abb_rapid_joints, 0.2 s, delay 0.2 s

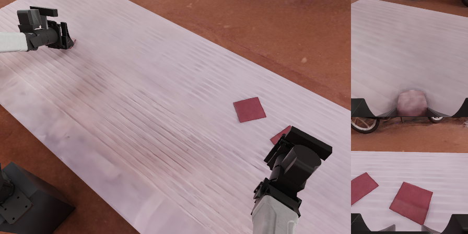R joints 2 120 78 16 -1 0, 573 -289 68, 90 3 -44, 4 -100 0, 43. L joints 36 137 97 8 9 5, 513 657 13, 77 37 -52, 43 -90 1, 47. Camera 183 -193 698, 41 32 -86, 62 -79 0
T_ROB_R: MoveAbsJ [1.7,120.2,77.7,16.5,-0.5,-0.2], vmax, fine, tool0;
T_ROB_R: g_MoveTo 43.1;
T_ROB_L: MoveAbsJ [36.4,136.5,96.8,7.9,9.4,5.5], vmax, fine, tool0;
T_ROB_L: g_MoveTo 46.9;

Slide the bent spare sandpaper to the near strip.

T_ROB_R: MoveAbsJ [1.3,124.7,84.3,14.2,-0.8,-0.2], vmax, fine, tool0;
T_ROB_L: MoveAbsJ [35.2,131.2,88.9,10.8,8.9,5.1], vmax, fine, tool0;
T_ROB_L: g_MoveTo 41.6;
